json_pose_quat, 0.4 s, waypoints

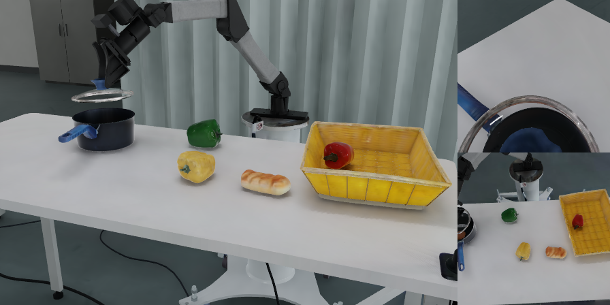R 446 -412 175, 62 -50 -61, -67 -74 -8, 57. Camera 1599 301 441, -90 -27 -34, -29 96 0
{"arm": {"position": [0.446, -0.412, 0.175], "rotation": [0.126, 0.830, -0.340, 0.425], "gripper": 0.057}}

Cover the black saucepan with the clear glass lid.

{"arm": {"position": [0.446, -0.417, 0.163], "rotation": [0.122, 0.826, -0.346, 0.428], "gripper": 0.016}}
